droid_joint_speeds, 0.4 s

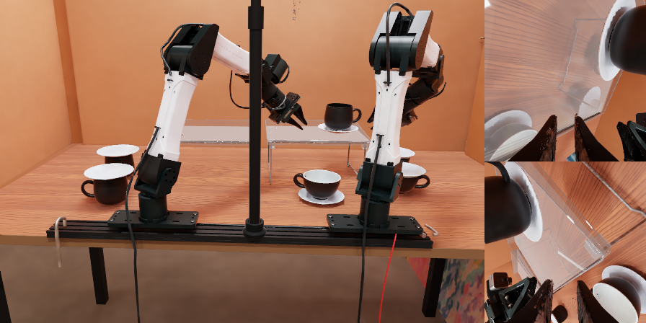R joints -34 91 71 -59 -48 26, 328 -323 202, 54 54 -65, -58 -32 -75, 18. L joints -37 113 90 -25 24 -67, 378 -119 186, 25 -70 -67, 25 -63 74, 18. Camera -806 8 443, 95 5 -31, 5 -100 0

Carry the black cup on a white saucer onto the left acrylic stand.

[-0.11, -0.25, -0.49, 0.00, -0.04, -0.30, 0.81, -0.23, -0.46, -0.71, 0.34, -0.28, -0.24, 0.81]
